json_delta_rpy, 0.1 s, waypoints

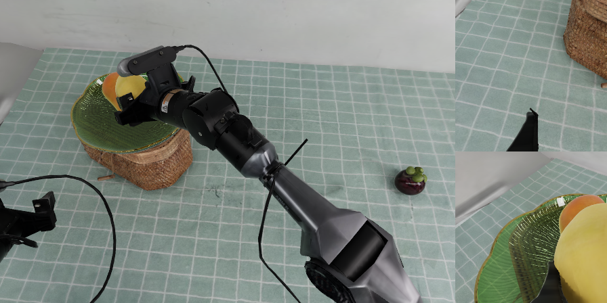R 417 213 262, 53 71 -46, 73 -66 -16, 58. L 222 374 193, 79 20 -57, 24 -97 0, 80. Camera -14 3 739, 56 6 -82, 10 -99 0

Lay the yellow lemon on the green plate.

{"right": {"position": {"x": -8.5, "y": 23.8, "z": -31.3}, "rotation": {"roll": -1.0, "pitch": 1.0, "yaw": 2.1}, "grip": 0.19}, "left": {"position": {"x": -0.2, "y": 0.3, "z": 0.1}, "rotation": {"roll": 0.0, "pitch": 0.1, "yaw": 0.1}, "grip": 0.82}}
